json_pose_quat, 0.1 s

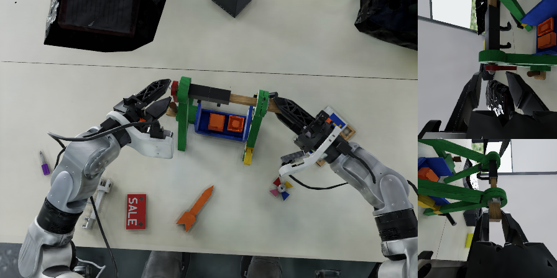R 374 -78 191, 59 81 -1, 0 0 100, 18. L 375 113 189, 76 -56 -32, -37 3 -93, 40. Camera 145 19 834, 24 2 -97, 10 -100 0
{"right": {"position": [0.374, -0.078, 0.191], "rotation": [0.218, 0.219, 0.675, 0.670], "gripper": 0.018}, "left": {"position": [0.375, 0.113, 0.189], "rotation": [0.211, -0.438, 0.686, -0.542], "gripper": 0.040}}

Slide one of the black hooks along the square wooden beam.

{"right": {"position": [0.375, -0.079, 0.191], "rotation": [0.217, 0.219, 0.675, 0.671], "gripper": 0.000}, "left": {"position": [0.355, 0.128, 0.204], "rotation": [0.212, -0.434, 0.683, -0.548], "gripper": 0.042}}
